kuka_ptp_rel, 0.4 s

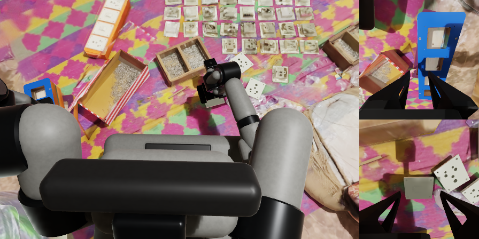R joints 6 15 -18 -104 22 82 14, 383 -132 55, 14 2 -99, 30 -95 2, 89. L joints -46 89 -78 -99 -70 -39 -17, 229 417 186, -1 -1 -100, -33 94 -1, 41. Camera -10 -31 986, 30 3 -95, 2 -100 -3

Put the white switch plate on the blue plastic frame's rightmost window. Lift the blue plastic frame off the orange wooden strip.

R: PTP_REL {A1 -0.04, A2 0.03, A3 -0.06, A4 0.07, A5 0.16, A6 -0.09, A7 0.14}
L: PTP_REL {A1 -0.03, A2 0.13, A3 -0.19, A4 -0.20, A5 -0.04, A6 0.17, A7 0.01}
L: GRIP(41.4)
